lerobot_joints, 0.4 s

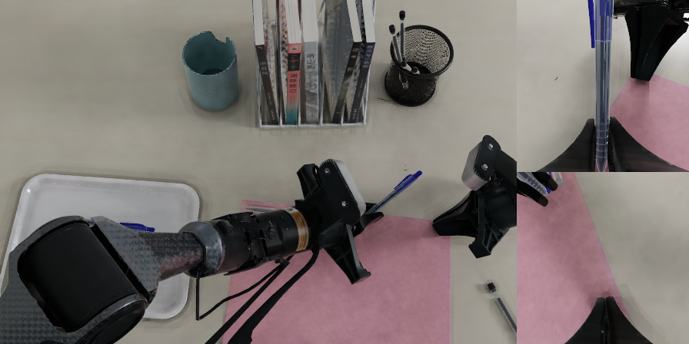R joints -18 119 -54 49 61 -110, 291 -242 15, -4 69 -72, 80 -41 -43, 0. L joints -51 123 -59 27 -31 -15, 295 -134 47, 35 -78 -52, -92 -40 -1, 7. Camera 3 -4 853, 40 2 -92, 1 -100 -2
{"right_j1.pos": -18.3, "right_j2.pos": 119.1, "right_j3.pos": -53.9, "right_j4.pos": 49.4, "right_j5.pos": 61.3, "right_j6.pos": -110.0, "right_grip.pos": 0, "left_j1.pos": -51.1, "left_j2.pos": 123.2, "left_j3.pos": -59.4, "left_j4.pos": 27.3, "left_j5.pos": -30.6, "left_j6.pos": -15.1, "left_grip.pos": 8}

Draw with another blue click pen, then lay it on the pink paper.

{"right_j1.pos": -18.0, "right_j2.pos": 119.6, "right_j3.pos": -53.8, "right_j4.pos": 48.6, "right_j5.pos": 60.7, "right_j6.pos": -109.6, "right_grip.pos": 0, "left_j1.pos": -50.5, "left_j2.pos": 122.4, "left_j3.pos": -59.5, "left_j4.pos": 28.2, "left_j5.pos": -29.8, "left_j6.pos": -16.1, "left_grip.pos": 0}
